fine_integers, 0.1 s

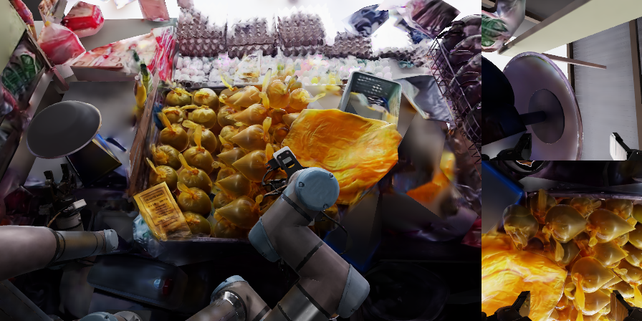R 381 -308 316, 48 2 -88, -3 100 1, 88. L 490 481 213, 70 6 71, -71 -5 70, 87. Camera 3 -206 1075, 51 6 -86, 3 -100 -5
38121,-30790,31617,-320,26451,192,8760,48984,48137,21297,5842,6429,15560,8697

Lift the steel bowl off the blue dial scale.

38121,-30790,31617,-319,26451,192,8760,49152,47781,22315,5561,6332,15735,6860
